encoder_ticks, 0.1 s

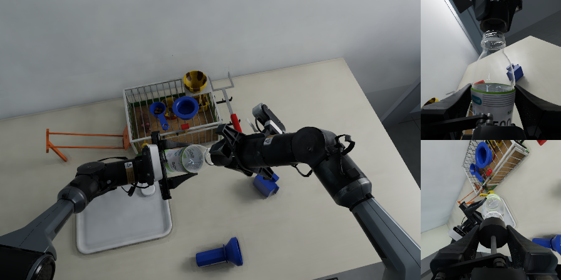R joints 11 84 -69 40 54 32, 333 -125 273, 39 58 -71, -44 -56 -70, 46. L joints -20 122 -75 81 -61 -22, 378 -52 190, 11 -97 -22, -89 1 -46, 69. Camera 68 -40 864, 46 -10 -88, -21 -98 0
2170,2999,1267,2503,2667,2407,46,1815,3439,1196,2968,1351,1796,69

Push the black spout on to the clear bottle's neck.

2173,3012,1265,2507,2660,2401,30,1815,3439,1196,2968,1351,1796,54
